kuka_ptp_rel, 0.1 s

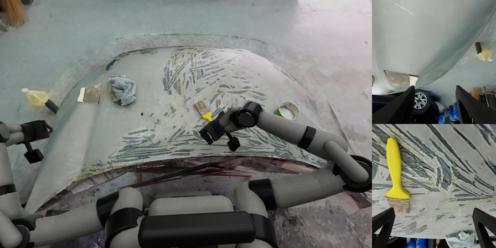R joints 40 123 80 -142 -39 -54 -23, 389 -113 1059, 30 25 -92, -65 76 0, 90. L joints 44 91 76 -95 -93 -80 12, 394 554 1084, 43 4 -90, -22 97 -7, 47. Torso joints 705. Base. Camera 65 25 1797, 43 -4 -90, -5 -100 3

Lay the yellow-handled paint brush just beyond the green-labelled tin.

R: GRIP(89.9)
L: GRIP(48.1)
SET_base({forward 4.1, left 2.5, turn_left -0.35})
